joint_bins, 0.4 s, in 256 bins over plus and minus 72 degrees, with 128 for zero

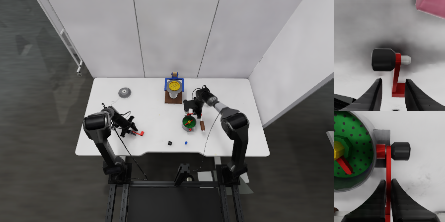R joints 25 119 -86 1 62 -72, 363 -129 69, -2 6 -100, 100 10 -1, 5. L joints 11 108 -48 -34 58 -34, 238 252 28, -19 -52 -83, 94 -33 -1, 25. Camera -151 46 1043, 47 0 -88, 2 -100 1

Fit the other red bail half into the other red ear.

128 128 128 128 128 128 0 127 129 129 126 126 129 58
